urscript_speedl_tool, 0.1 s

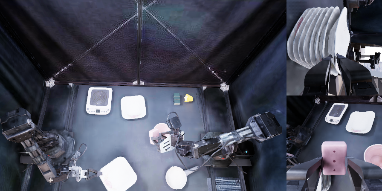R 89 939 236, -64 65 41, 76 45 47, 35. L -181 1109 88, 91 41 10, 41 -91 -5, 6. Camera 1243, 3 90 43, 100 -3 0

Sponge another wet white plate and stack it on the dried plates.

speedl(in_tool([0.000, 0.000, 0.000, 0.00, 0.00, 0.00]), a=5) # right
rq_move(255) # right
speedl(in_tool([-0.005, -0.002, -0.001, 0.00, -0.03, 0.00]), a=5) # left
rq_move(255) # left
